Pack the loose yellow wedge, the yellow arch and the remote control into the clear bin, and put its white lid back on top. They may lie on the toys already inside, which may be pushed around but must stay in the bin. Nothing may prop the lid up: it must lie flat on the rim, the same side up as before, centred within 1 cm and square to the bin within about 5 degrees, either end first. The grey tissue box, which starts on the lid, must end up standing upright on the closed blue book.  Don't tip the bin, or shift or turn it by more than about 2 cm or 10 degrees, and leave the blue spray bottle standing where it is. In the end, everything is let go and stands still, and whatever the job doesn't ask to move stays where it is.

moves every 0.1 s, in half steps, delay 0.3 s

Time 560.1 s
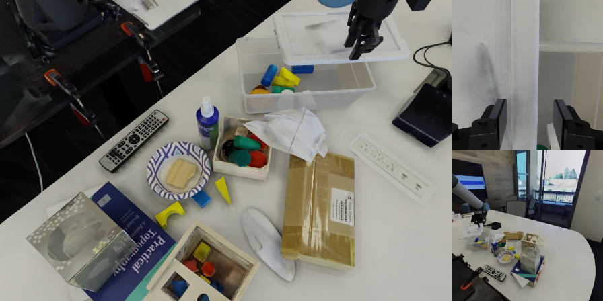C563 R582630386501600500510500400036

R503522505
R501518506
R501516506
R501512506
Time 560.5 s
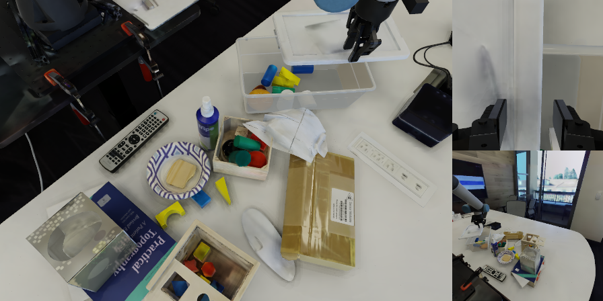C563 R582632386501600500510500400036

R501510506
R501510506500500502464
R501510506500500502464
R501508506500500502464
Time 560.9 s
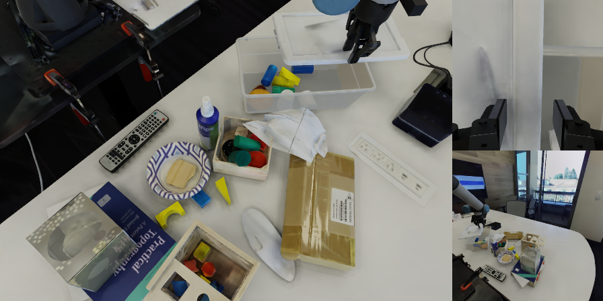C563 R582633386501600500510500400036

R501506504
R500502502500500502472
R498500502500500500481
R498500500500500500482
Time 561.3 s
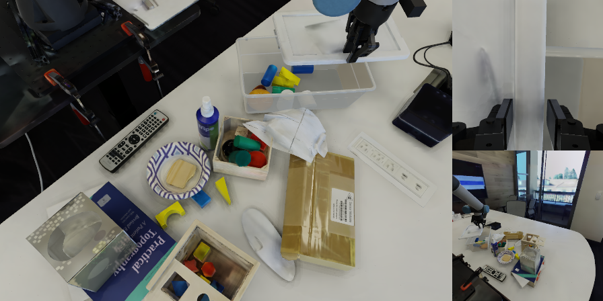C563 R583634387500600500510500400019

R498500500500500500482
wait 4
R498488500
R498476500
R498464500
R500454500
R500458498
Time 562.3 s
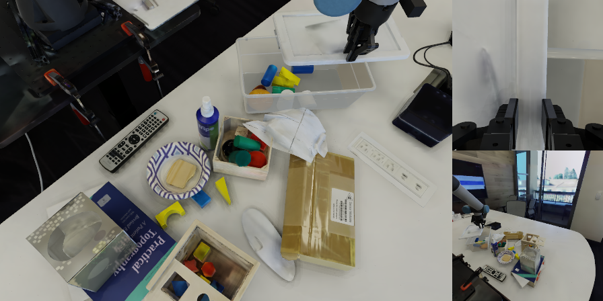C563 R583633387500600500510500400018

R502466498
R503474497
R503480497
R505484497
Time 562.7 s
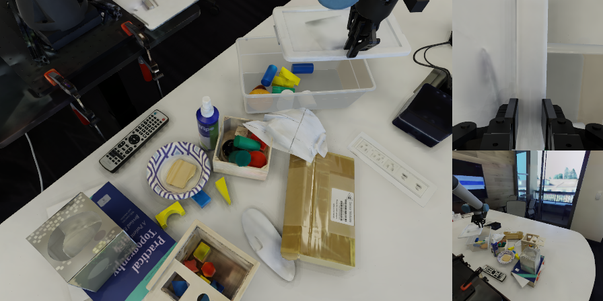C563 R582630387499600501510501400018

R505486497
R505490497
R503494497
hold
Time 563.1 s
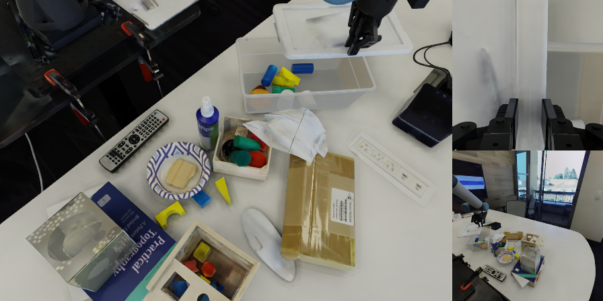C563 R582628387500600501510501400018

hold
hold
hold
hold
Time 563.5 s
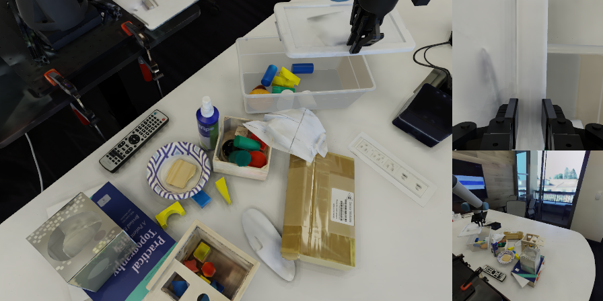C563 R582627387500600500510500401018

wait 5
R523506558
R562512689
R588518825
R576518801
R552514736
R534514712498502502490
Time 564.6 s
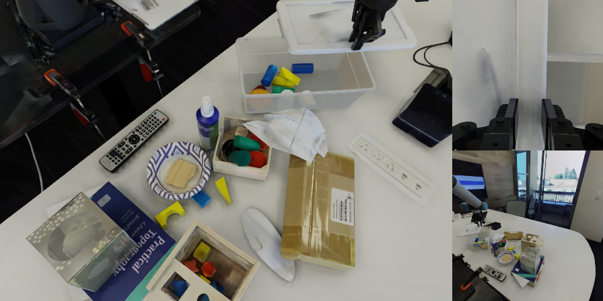C563 R587628398501600500510500400018

R517510644
R510508600
R503506561
R499504533
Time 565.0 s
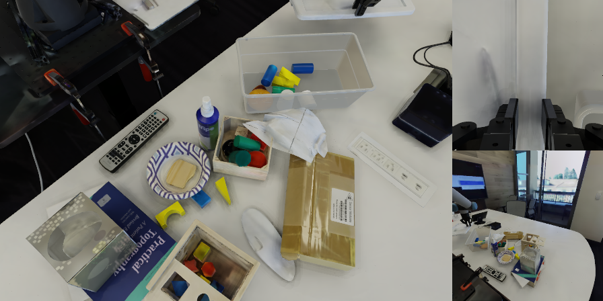C563 R594629429500600500509500400018

R498504517
R498504509
R498502502
hold
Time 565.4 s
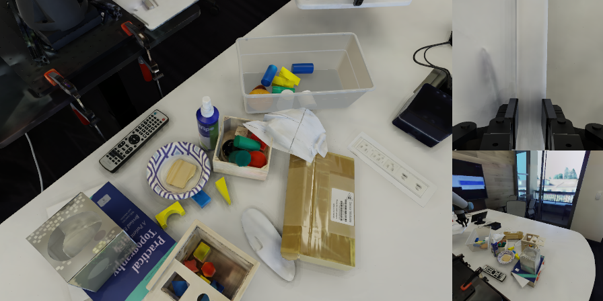C563 R595629436500600500509500400018

hold
R499500496
R499500496
hold
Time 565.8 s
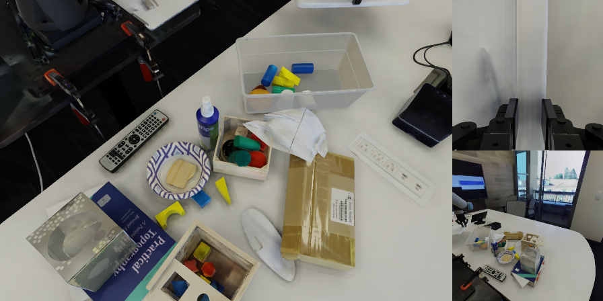C563 R595630436499600500509500400018

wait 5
R506560499
R506676501
R500738500
R500712500
R496654501
R498590500
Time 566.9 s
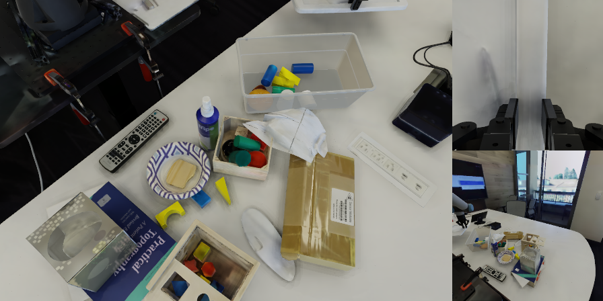C563 R595641436500600500509500400018

R498546502
R500522502
R502512502
R502506502
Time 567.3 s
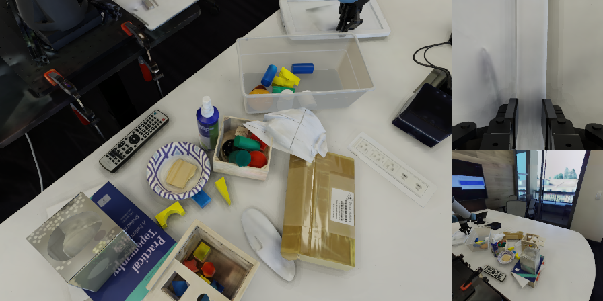C563 R594659436500600500509500400018

hold
hold
hold
R500502500
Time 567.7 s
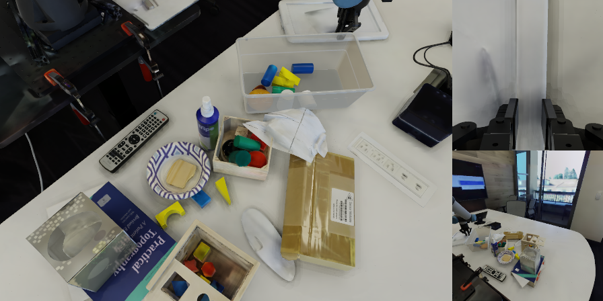C563 R595660436500600500509500400018

R498506500
R498510500
R498510500
R498510500
R498508500
R498506500500500500526
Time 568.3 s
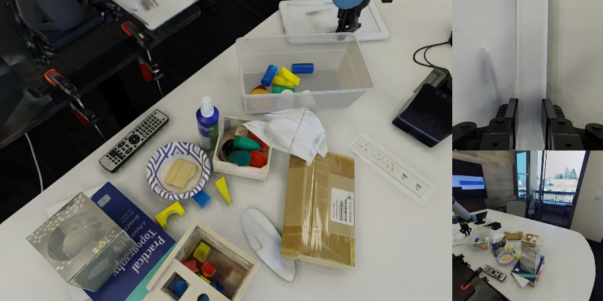C563 R595661436500600500509500400018

R498504500500500500526
R500502500500500500526
R500502500500500500526
R498500500500500500525
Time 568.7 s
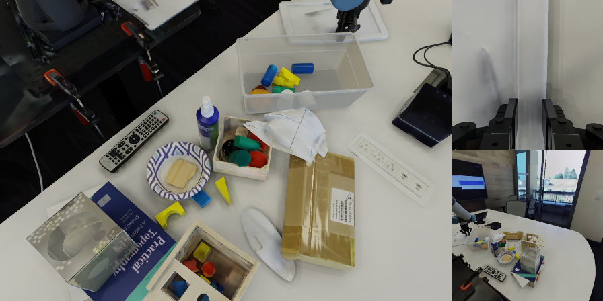C563 R595662436500600500509500400018

R498500500500500500510
hold
hold
hold
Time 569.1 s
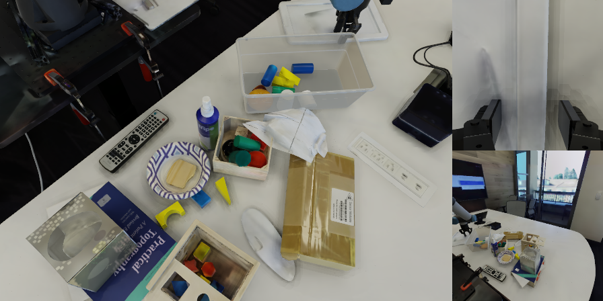C563 R595662436500600500509500400044

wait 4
R502486500
R502472500
R502472500
R502476500
R502484500
R500490500
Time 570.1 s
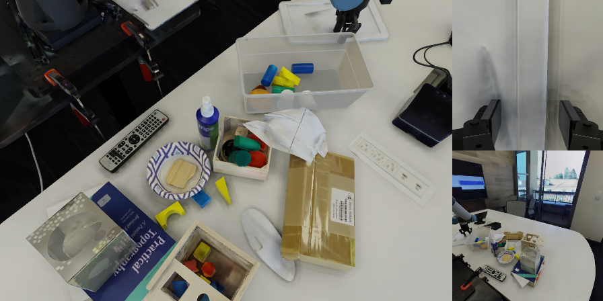C563 R595661436500600500509500400044

R500494500
R500496500
hold
hold
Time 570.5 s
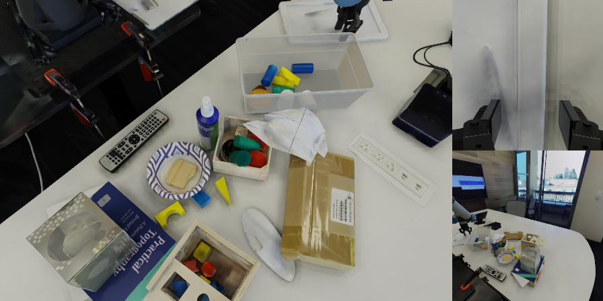C563 R595659436500600500509500400044

R504434501
R506314501
R500254500
R498284500
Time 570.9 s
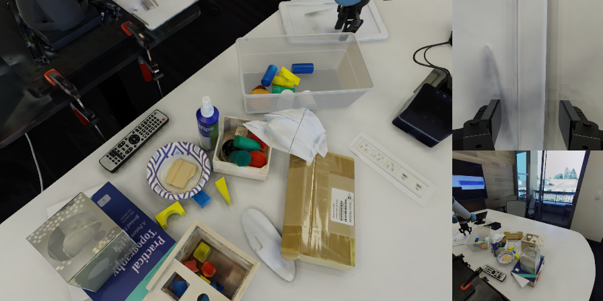C563 R595658436500600500509500400044

R494346501
R494412501
R496458501
R498482500
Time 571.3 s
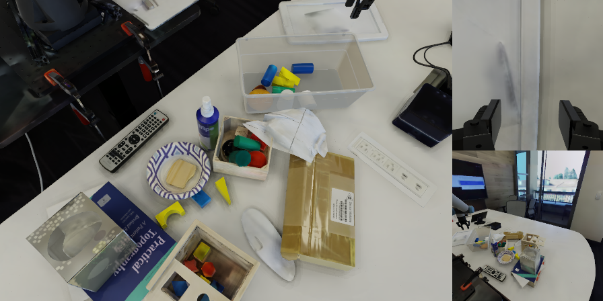C563 R595633436500600500509500400044

R500494500
hold
hold
hold
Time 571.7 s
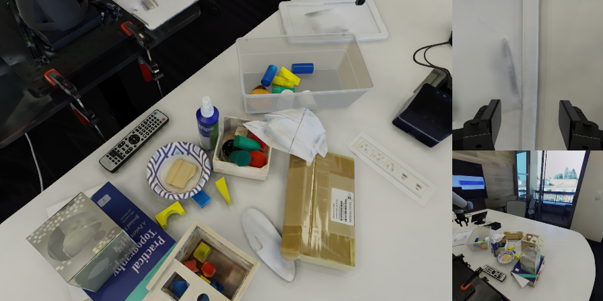C563 R595627436500600500509500400044

hold
R499502488500504500500
R497500451500514500500
R491498395500532500500
R482494326498554502500
R465490258498576502500
R469492292498566502500
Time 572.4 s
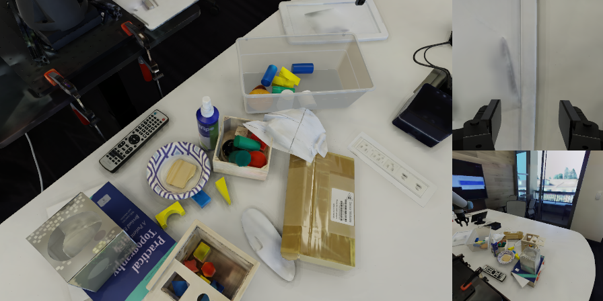C563 R594628433499600500506500400044

R446490248499582504500
R417488207499598504500
R426490258499580504500
R392488215497598505500
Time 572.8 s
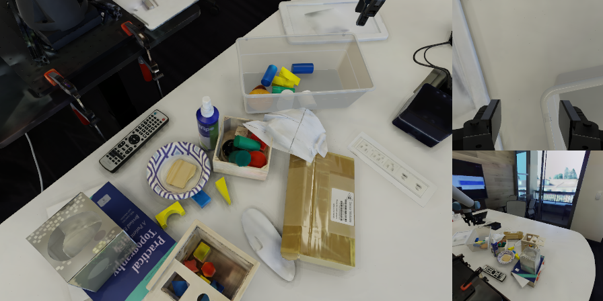C563 R591627408498600500478499402044

R412490288499574504500
R374490243497594505500
R398492305499574504500
R351490260497596505500
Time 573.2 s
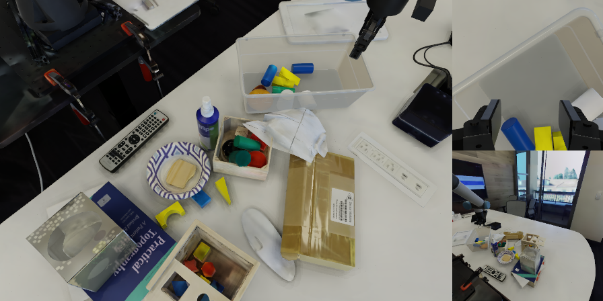C563 R581626376496600500444498417044

R380492318497574505500
R330490277497598505500
R364492329497576505500
R314492297497598505500
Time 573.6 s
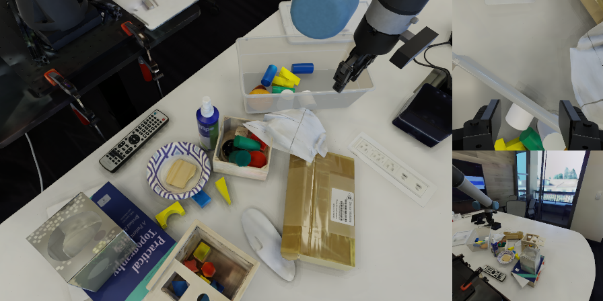C563 R567625350494600501419496442044

R351494346499576504500
R301492323497596507500
R344494368499574504500
R299494352497594507500
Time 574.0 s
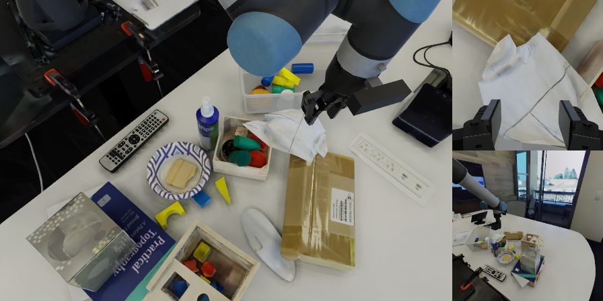C563 R548624328493600503404494474044

R262494350497608507500
R302496380497590507500
R278496385497598507500
R273496400498598509500
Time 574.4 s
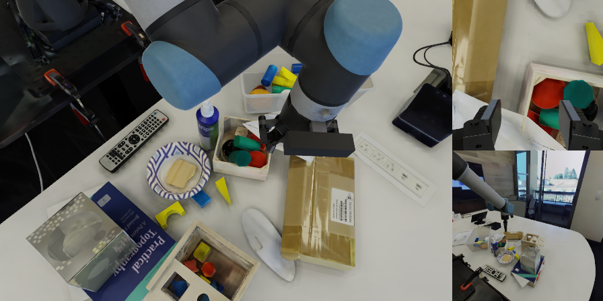C563 R526623310491600505401491510044

R268496412498600509500
R277496428500596508500
R310496448499582506500
R357498464499562504500
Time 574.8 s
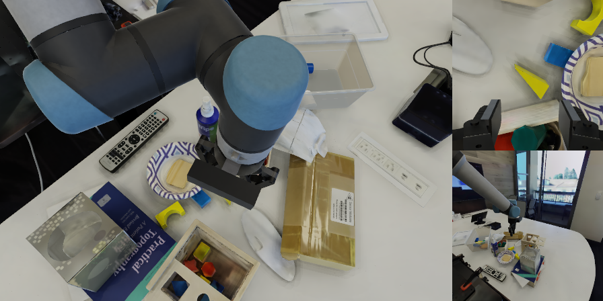C563 R500622296491599508414488549044

R405498480499540504500
R444500488498524502500
R470500494500512502500
R485500495500506500500
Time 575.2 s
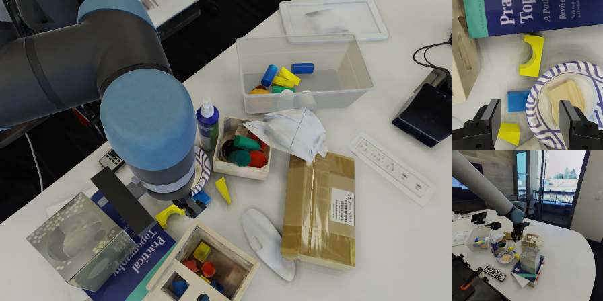C563 R478622290491599511434486574044

R491500498
R494500499
R496500499
hold
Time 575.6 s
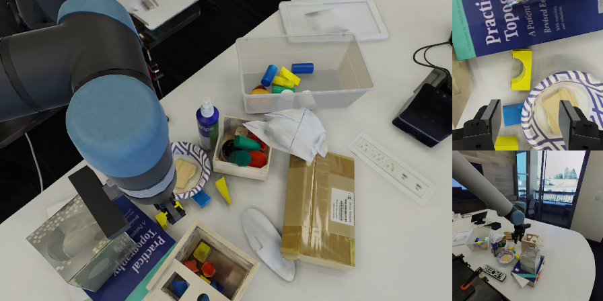C563 R475622289491599511438486577044

hold
hold
hold
hold
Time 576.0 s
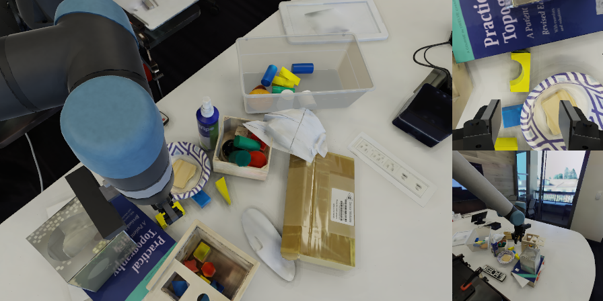C563 R474622289492599511438486577044

R502506500
R502522498496498499500
R501544494492496500500
R499572494485494499500
R495594495481492498500
R493610497477492497500
R491618504475490497500
R488616509473490498500
